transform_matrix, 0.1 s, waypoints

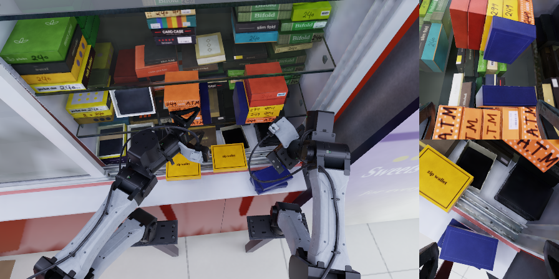R 193 -221 236, 54 17 -83, 58 -79 21, 98. L 242 31 319, 69 -72 -5, -16 -9 -98, 97. Camera -147 15 896, 50 -2 -87, -5 -100 -1
right matrix: 0.616 0.575 0.538 0.193 0.588 -0.790 0.172 -0.221 0.524 0.211 -0.825 0.236; gripper: 0.098
left matrix: -0.703 -0.165 0.692 0.242 -0.688 -0.091 -0.720 0.031 0.182 -0.982 -0.049 0.319; gripper: 0.097

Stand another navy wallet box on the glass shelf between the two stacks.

right matrix: 0.564 0.728 0.390 0.186 0.754 -0.646 0.116 -0.217 0.337 0.228 -0.914 0.202
left matrix: -0.642 -0.246 0.726 0.231 -0.701 -0.194 -0.686 0.079 0.309 -0.950 -0.048 0.338; gripper: 0.098
